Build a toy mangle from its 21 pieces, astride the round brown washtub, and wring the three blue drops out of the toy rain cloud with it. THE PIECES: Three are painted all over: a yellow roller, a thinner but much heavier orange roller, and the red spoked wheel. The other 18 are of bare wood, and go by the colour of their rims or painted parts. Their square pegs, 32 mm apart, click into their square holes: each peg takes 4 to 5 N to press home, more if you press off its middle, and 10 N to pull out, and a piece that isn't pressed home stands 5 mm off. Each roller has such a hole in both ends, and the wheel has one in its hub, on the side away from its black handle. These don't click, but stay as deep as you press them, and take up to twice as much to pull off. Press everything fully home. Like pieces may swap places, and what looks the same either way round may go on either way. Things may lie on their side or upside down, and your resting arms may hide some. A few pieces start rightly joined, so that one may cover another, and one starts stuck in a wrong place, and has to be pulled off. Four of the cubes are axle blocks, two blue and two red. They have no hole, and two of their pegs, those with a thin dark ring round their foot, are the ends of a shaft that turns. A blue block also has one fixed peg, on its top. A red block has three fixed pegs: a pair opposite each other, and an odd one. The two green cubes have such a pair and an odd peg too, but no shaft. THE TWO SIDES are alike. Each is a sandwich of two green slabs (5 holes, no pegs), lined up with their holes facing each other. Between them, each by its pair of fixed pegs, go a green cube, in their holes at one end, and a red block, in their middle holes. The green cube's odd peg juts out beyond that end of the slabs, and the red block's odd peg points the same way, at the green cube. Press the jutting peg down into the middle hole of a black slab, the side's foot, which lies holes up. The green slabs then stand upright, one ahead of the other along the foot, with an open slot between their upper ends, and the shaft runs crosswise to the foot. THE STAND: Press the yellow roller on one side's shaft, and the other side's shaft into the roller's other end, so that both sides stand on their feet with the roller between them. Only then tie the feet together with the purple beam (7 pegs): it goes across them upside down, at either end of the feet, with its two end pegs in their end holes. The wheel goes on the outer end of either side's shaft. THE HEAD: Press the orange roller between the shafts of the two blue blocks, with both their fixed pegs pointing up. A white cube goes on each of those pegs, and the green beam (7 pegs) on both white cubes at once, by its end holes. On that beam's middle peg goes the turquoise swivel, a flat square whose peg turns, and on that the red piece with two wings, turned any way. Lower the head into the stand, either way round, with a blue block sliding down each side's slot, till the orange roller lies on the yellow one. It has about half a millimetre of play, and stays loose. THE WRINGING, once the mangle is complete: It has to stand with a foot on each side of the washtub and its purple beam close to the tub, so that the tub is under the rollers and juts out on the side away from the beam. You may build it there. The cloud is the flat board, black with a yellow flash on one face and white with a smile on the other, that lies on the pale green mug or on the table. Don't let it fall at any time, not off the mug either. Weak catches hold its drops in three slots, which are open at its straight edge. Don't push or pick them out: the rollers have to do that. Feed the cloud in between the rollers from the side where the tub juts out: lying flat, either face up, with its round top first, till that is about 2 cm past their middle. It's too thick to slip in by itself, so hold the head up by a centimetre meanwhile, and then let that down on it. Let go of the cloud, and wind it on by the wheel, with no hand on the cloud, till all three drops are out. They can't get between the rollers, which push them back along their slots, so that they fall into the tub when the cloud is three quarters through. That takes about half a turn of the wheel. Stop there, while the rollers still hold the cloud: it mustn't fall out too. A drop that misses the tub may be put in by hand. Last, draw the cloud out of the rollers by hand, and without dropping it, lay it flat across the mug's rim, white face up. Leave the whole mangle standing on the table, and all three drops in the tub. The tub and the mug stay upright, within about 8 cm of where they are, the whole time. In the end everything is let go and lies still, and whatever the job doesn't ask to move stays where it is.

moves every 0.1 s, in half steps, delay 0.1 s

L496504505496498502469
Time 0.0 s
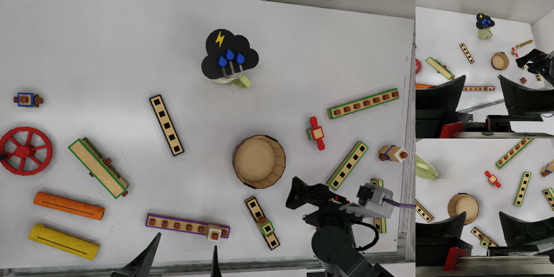C600 R584637218523566571592508462087 L509601205527549583596476483086

L493510512492496504469
L483520524482490506478
L472524537475484508500
L460524545467478509500
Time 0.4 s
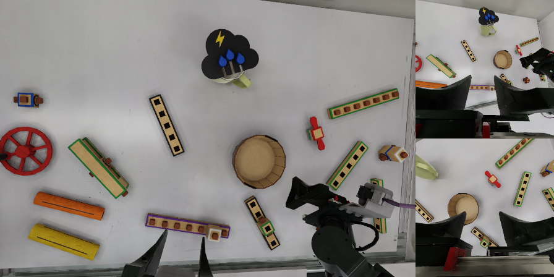C600 R584637218523566571592508462087 L507605207522556580597478488056

L455528546462476508500
L447536539458476504500
L444542534455474502500
L440544526453474500500
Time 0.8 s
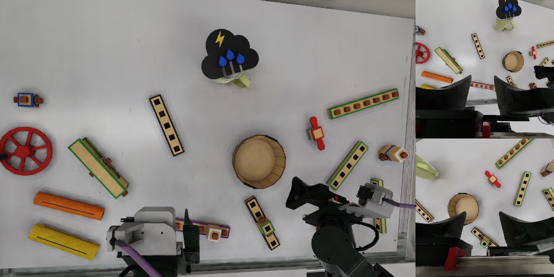C600 R584637218523566571592508462087 L500611216509571570599484504056

L443542523454474499500
L442542517454474496500
L439544512454472493500
L437544508452470492500
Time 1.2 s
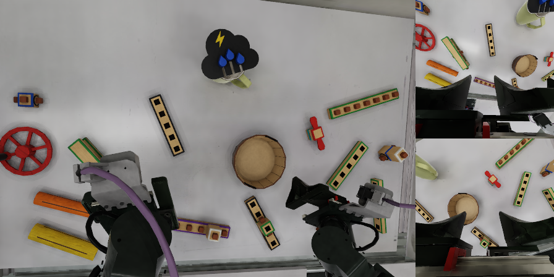C600 R584637218523566571592508462087 L490620222498586552597489522056

L435544504454468490500
L436546499453468488500
L437546495455468486500
L436548489454468483500
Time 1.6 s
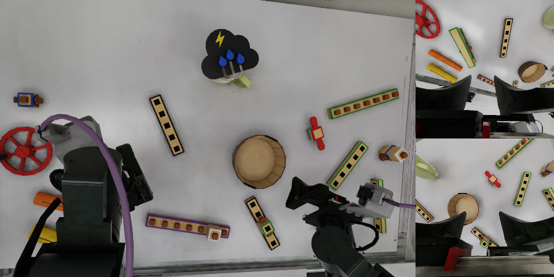C600 R584637218523566571592508462087 L479628225494595530592493539056

L438550488454468483500
L443554482456468482500
L450556479460470483500
L465542479469476485500
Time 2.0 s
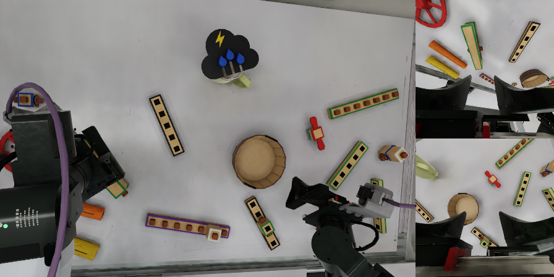C600 R584637218523566571592508462087 L468638226497600509584498555056

L481536479477482487500
L491530485486486489500
L497530485489488491500
L497536482489490491500
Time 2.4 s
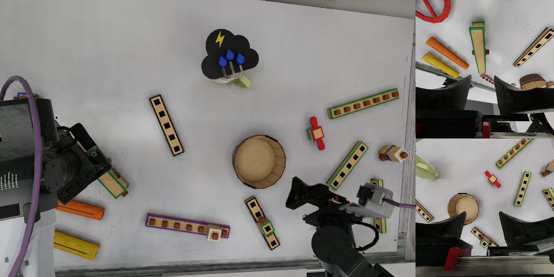C600 R584637218523566571592508462087 L464645225501600499579500561056

L496536483488490493500
L496532489492492494500
L498526493494492495500
L500524490494494495500
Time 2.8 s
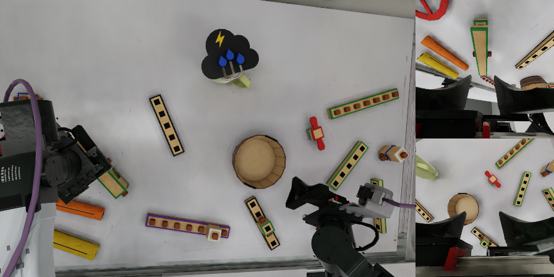C600 R584637218523566571592508462087 L463649224503600496578500562056

L500524490495494496500
L500520490494494495500
L500518490494494495500
L501514493495494496500
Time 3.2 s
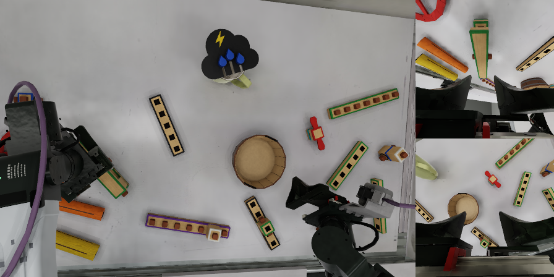C600 R584637218523566571592508462087 L463652224503600496578500563056

L500514490495494496500
L500512487494494495500
L500508487494496495500
L502504488494496495500
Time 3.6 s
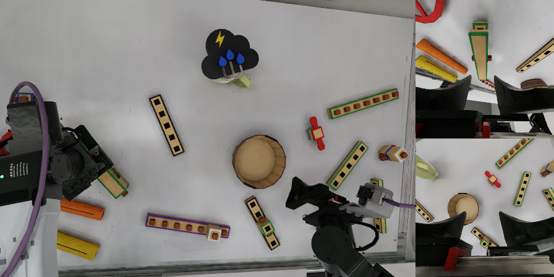C600 R584637218523566571592508462087 L463653224503600497578500563056

L500504487493496496500
L500504487493496496500
L500504487493496496500
L500504487493494496500
L500504487493496496500
L502504488494496495500
L500502490495496496500
L500502490495496496500
L500502490495496496500
L499502489494496498500
L499502489494496498500
L499502489494496498500
L499502489495496496500
L499502489495496496500
L500502490495496496500
L502502491495496496500
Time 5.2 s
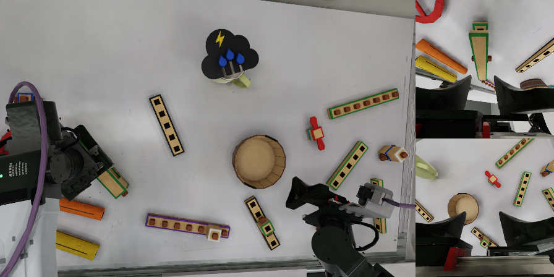C600 R584637218523566571592508462087 L463654224503600497577500563056

L502502491495498496500
L502502491
L502502491
L502502491
L502502491
L501502493
L499500492
L501500493
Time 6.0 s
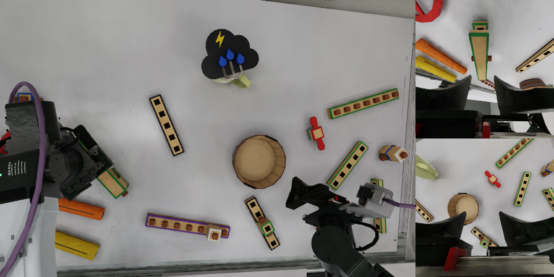C600 R584637218523566571592508462087 L463654224505600496577499564056

L501498496
L501498496
L501498496
L501498496
L501498496
L501498496
L501498496
hold
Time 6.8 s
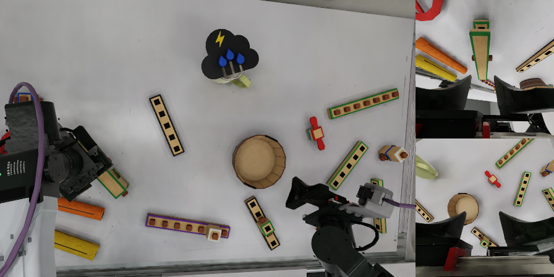C600 R584637218523566571592508462087 L463654223505600495577499564056

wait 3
L501504498
L500510497
L502526494
L503534497502500501500
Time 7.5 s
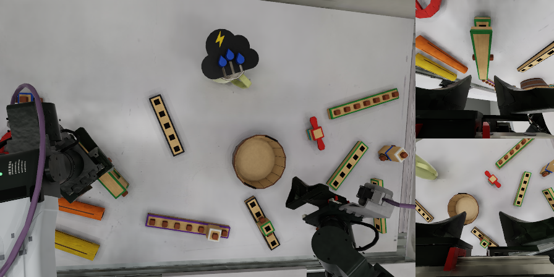C600 R584637218523566571592508462087 L464655222505600493577500564056

L500532503
L501526511507500504500
L500522516507500504500
L500520516507500504500
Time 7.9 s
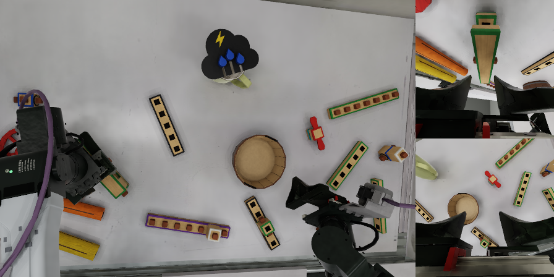C600 R584637218523566571592508462087 L464660220506599491576502564056

L501520514506500502500
L501518511506500502500
L501518511
L501520511
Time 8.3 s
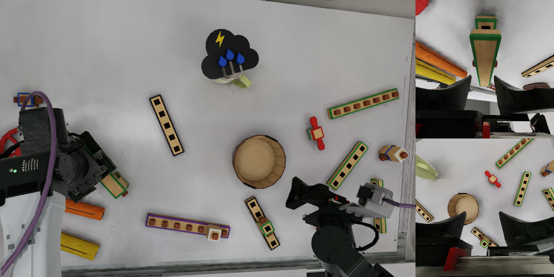C600 R584637218523566571592508462087 L464662220506599492576501565056

L501518511
L501516511
L501512511
L501508511
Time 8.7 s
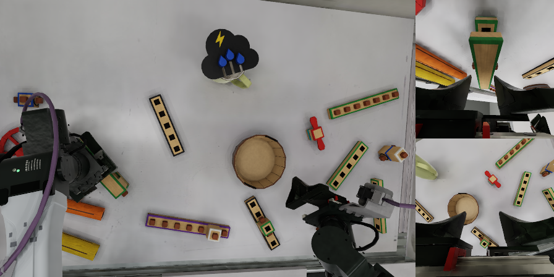C600 R584637218523566571592508462087 L464664220506600492576501565056

L502506510
L502506510
L502506510
L502506510
L502506510
L502506510
L502506507
L503504505
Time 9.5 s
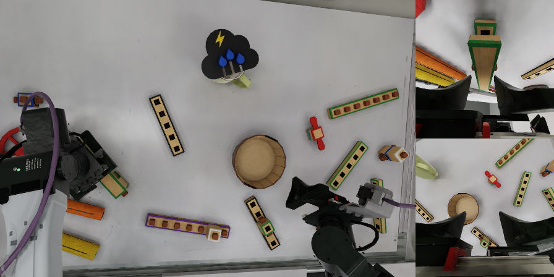C600 R584637218523566571592508462087 L464664221505600493576500565056

hold
hold
hold
L500500500500502500463
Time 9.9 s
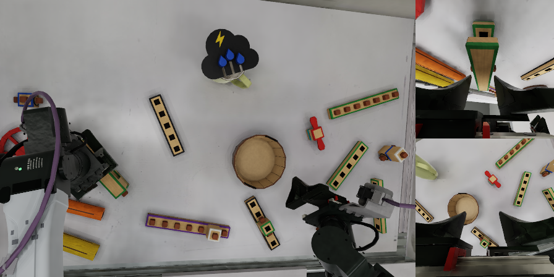C600 R584637218523566571592508462087 L464665221505600494576500565056

L500500500500502500463
L498500499500500500475
L498500499499500502489
L498500499499500502489
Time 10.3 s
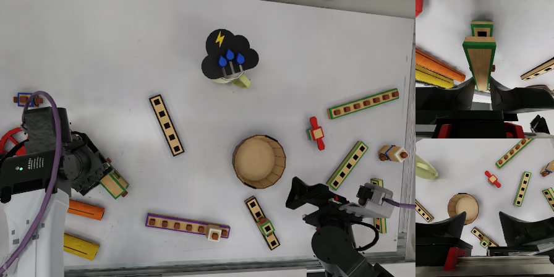C600 R584637218523566571592508462087 L464665221505600494576500565031

L498500499499500502489
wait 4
L500486500
L500472500
L500440510505504504490
L499408520511508509490
L500406538520518519490
L500414547530524527490
L505430551535530534490
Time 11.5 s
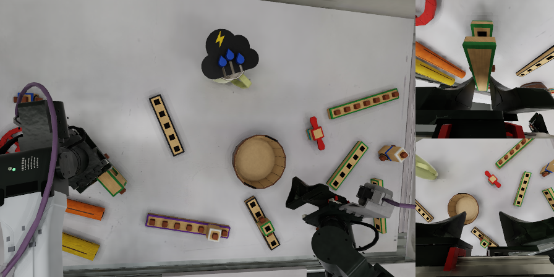C600 R584637218523566571592508462087 L465658225501600497578501563031

L502434558541532536490
L499436574548530539490
L497438586554530539490
L499440590556528538490
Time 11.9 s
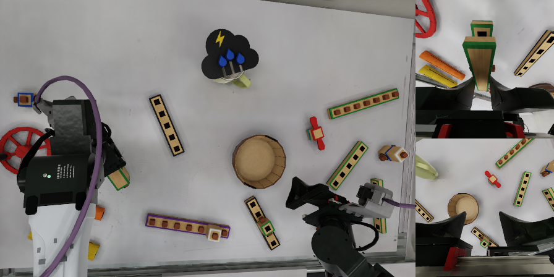C600 R584637218523566571592508462087 L469654231489599510586505551031

L503442588556526538490
L509442587558524540490
L513436588561522539490
L519428590565520538490
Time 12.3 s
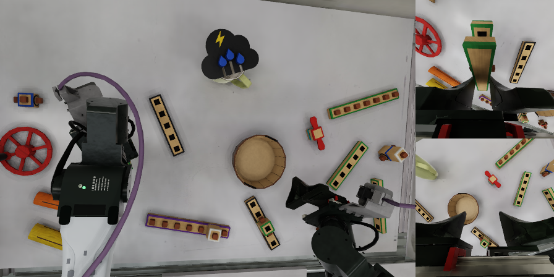C600 R584637218523566571592508462087 L473652240477593530591509540031

L525418593568518537490
L529410591572514536490
L531404588576512534490
L538400577578508531490
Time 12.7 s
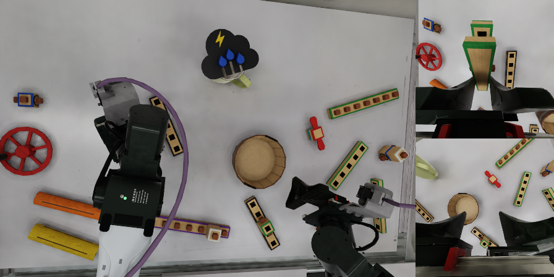C600 R584637218523566571592508462087 L480650248470580551594515532031

L541394573579506526490
L547388562583502522490
L549382553586500518490
L550384533588494513490
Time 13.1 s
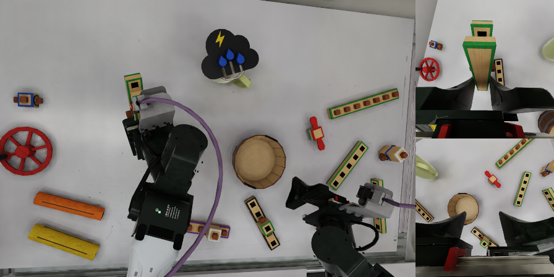C600 R584637218523566571592508462087 L490648253466562571594519528031

L550384521589492508490
L546394501590486501490
L540404486590484494490
L521404494576484490490
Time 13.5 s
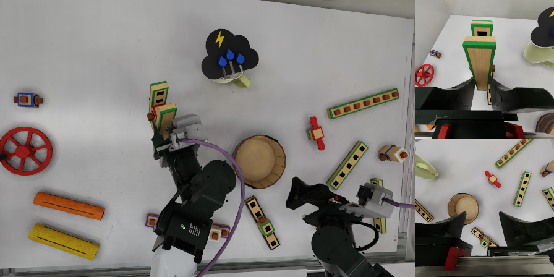C600 R584637218523566571592508462087 L500647251466538586594518529031

L505416497564482485490
L496424502555482483490
L489448494545482486490
L493468489536486488490
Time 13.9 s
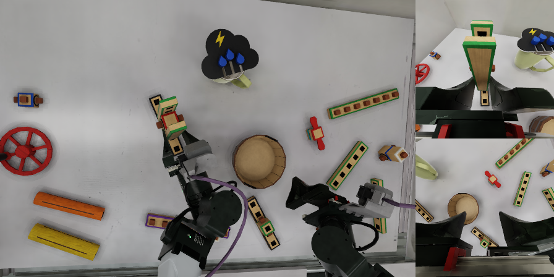C600 R584637218523566571592508462087 L503645248464520591593509535031

L498470493529490490490
L496470502525492492490
L493468505522492492490
L494474508519492495490
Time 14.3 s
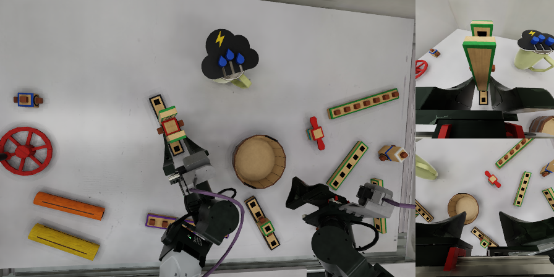C600 R584637218523566571592508462087 L504647246463514592593504536031

L491480505517492496490
L492480504514494496490
L492478504514494496490
L493474505515494494490
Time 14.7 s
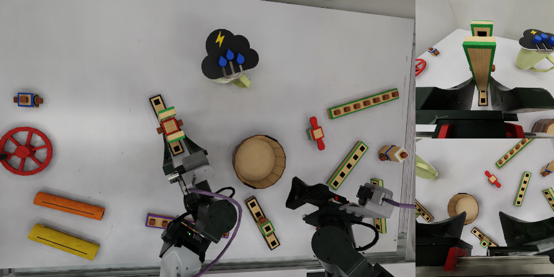C600 R584637218523566571592508462087 L504649246463513592593504537031

L495474506515494494490
L495472503514494496490
L495468503514494496490
L495466503514494496490
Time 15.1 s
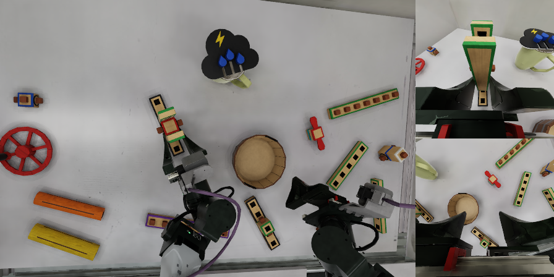C600 R584637218523566571592508462087 L504650246462512592593503537031

L493468505513494497490
L493468505511496496490
L493470505511496496490
L495470503511496496490
L495468503511496496490
L495470503511496496490
L495468503511496496490
L495470503511496496490
L495468503511496496490
L495470503511496496490
L495468503511496496490
L495468503511496496490
L495468503511496496490
L495470503511496496490
L495470503511496496490
L495470503511496496490
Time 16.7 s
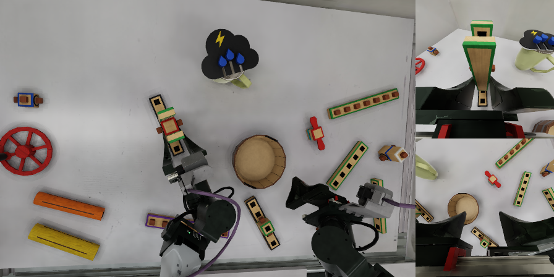C600 R584637218523566571592508462087 L504649246462512592593503538031

L495470503511496496490
L495470503510496498490
L495472503510496498490
L495472503510496498490
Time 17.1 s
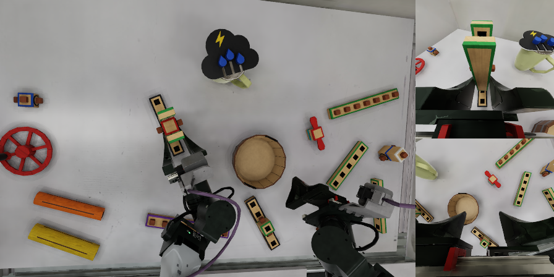C600 R584637218523566571592508462087 L504649246462511592593502538031

L495472503510496498490
L495472503510496498490
L495472503510496498490
L495474503510496498490
L496474502511496496490
L496474502511496496490
L496474502508496496490
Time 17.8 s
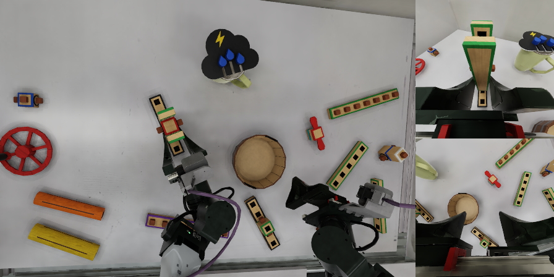C600 R584637218523566571592508462087 L504649246462511592593502538031

L495476503508496496490
L496476502508496496490
L496476502508496496490
L496476502508496496490
L496476502508496496490
L496476502508496496490
L497476503508496496490
L497478503507498498490
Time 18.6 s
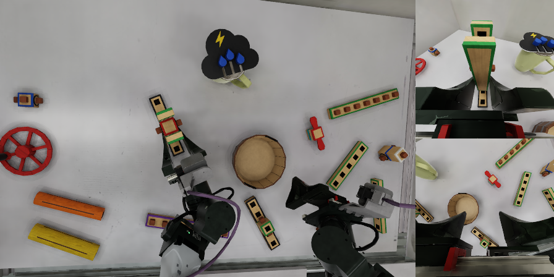C600 R584637218523566571592508462087 L503649246461510592592502539031

L499480504507500498490
L500482503
L500484503
L500486503
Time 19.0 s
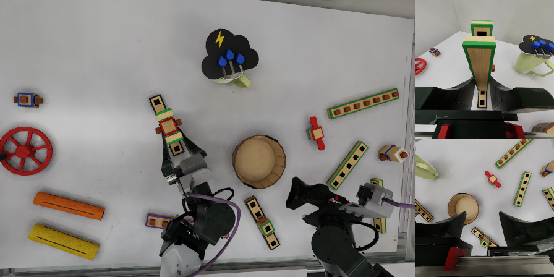C600 R584637218523566571592508462087 L503647246461509592592500539031

L499488502
L499488502
L499488502
L499488502
L499488502
L499488502
L500490500
L500490500
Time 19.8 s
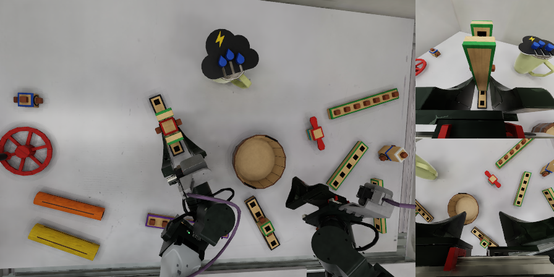C600 R584637218523566571592508462087 L503647246461508592592500539031

L499492502
L499496502
L500496500
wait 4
L497500500501498498490
L494506501
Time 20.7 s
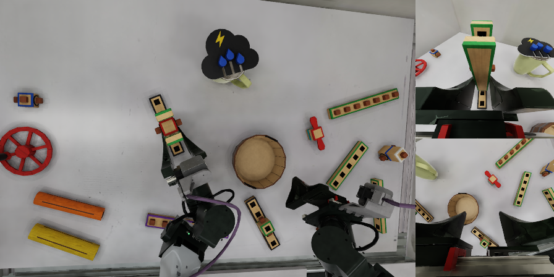C600 R584637218523566571592508462087 L503646246461508592592499539031

L494512501
L494518501500498497490
L494524501
L494526501
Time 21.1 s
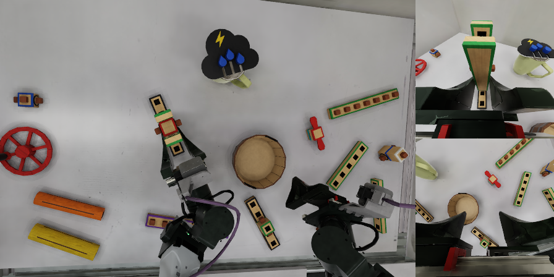C600 R584637218523566571592508462087 L503646246461507592592498539031

L496530502
L496536502
L496536502
L496534502
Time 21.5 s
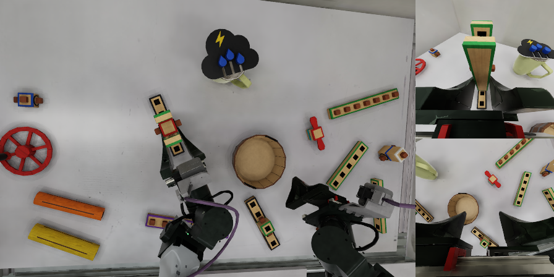C600 R584637218523566571592508462087 L503646246461507592592498539031

L496528502
L497526503
L496526502
L496526502
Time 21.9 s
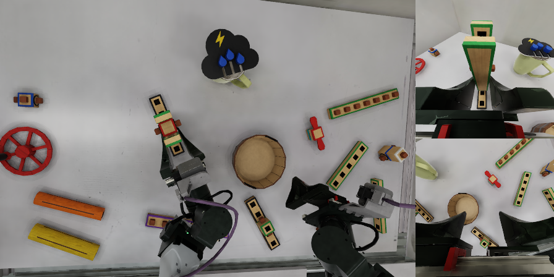C600 R584637218523566571592508462087 L503647246461506592592497539031

L496526502
L496526502
L496526502
L496526502
L496524502
L496514502
